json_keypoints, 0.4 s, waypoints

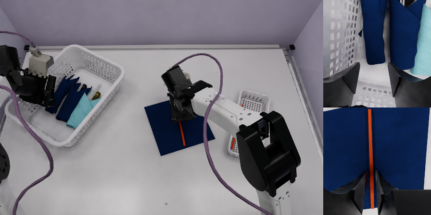R 418 -81 25, 40 4 -92, 11 -99 1, 13. L 475 383 74, 48 -17 -86, -33 -95 0, 51. Camera 6 0 813, 50 -2 -87, -2 -100 1
{"right": {"points": [369.7, -85.5, 134.9, 416.1, -64.5, 25.0, 419.6, -97.5, 25.2]}, "left": {"points": [417.1, 402.7, 177.1, 463.4, 349.2, 73.9, 486.5, 416.2, 73.9]}}

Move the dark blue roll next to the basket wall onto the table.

{"right": {"points": [362.5, -113.1, 194.4, 409.1, -90.8, 84.0, 411.9, -132.9, 84.8]}, "left": {"points": [415.1, 404.9, 136.3, 464.1, 351.4, 34.2, 487.5, 419.4, 35.1]}}
